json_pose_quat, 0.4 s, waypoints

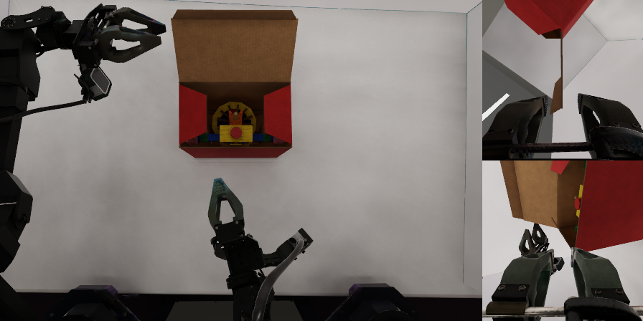R 287 20 289, 91 24 -33, -33 -4 -94, 19. L 538 123 300, 0 -100 -1, 76 1 -65, 41. Camera 298 -4 854, 7 -1 -100, -1 -100 1
{"right": {"position": [0.287, 0.020, 0.289], "rotation": [0.467, -0.634, 0.513, -0.342], "gripper": 0.019}, "left": {"position": [0.538, 0.123, 0.300], "rotation": [0.295, 0.296, 0.646, -0.638], "gripper": 0.041}}

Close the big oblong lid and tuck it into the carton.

{"right": {"position": [0.286, 0.023, 0.281], "rotation": [0.459, -0.644, 0.503, -0.350], "gripper": 0.020}, "left": {"position": [0.538, 0.101, 0.297], "rotation": [0.295, 0.297, 0.645, -0.639], "gripper": 0.040}}
